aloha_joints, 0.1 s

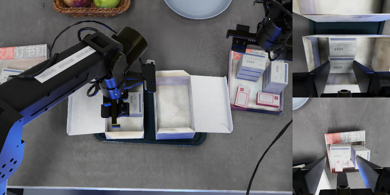R joints 7 113 100 -67 3 17, 412 -262 107, 13 -3 -99, -19 -98 1, 67. L joints -36 120 91 -58 1 51, 321 60 38, 0 -4 -100, -100 -4 0, 48. Camera 2 -6 858, 37 0 -93, 1 -100 0
[-0.632, 2.096, 1.586, -1.021, 0.009, 0.892, 0.54, 0.122, 1.979, 1.738, -1.161, 0.045, 0.300, 0.76]

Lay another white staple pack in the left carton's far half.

[-0.627, 2.099, 1.574, -1.010, 0.012, 0.900, 0.42, 0.122, 1.979, 1.738, -1.161, 0.045, 0.300, 0.75]
